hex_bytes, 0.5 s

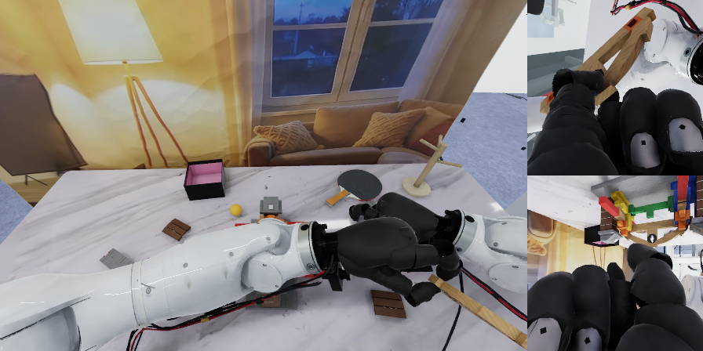R 201 424 281, -62 78 10, 37 40 -84, 17, tips -52 -117 189, -41 -141 197, -50 -116 104, -25 -109 113, -14 -106 107. L 223 303 113, 73 16 -67, 62 -58 53, 9, tips -14 128 204, -5 132 198, -23 116 122, -2 109 119, 11 106 112. Camera 619, -1 69 72, 100 2 0

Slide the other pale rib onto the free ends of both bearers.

800800800800800800C9B800800800800800800800800800800800800800800800A5563C7C0B1AB1F8DCFFF800800800800800800800800800800800800800800800
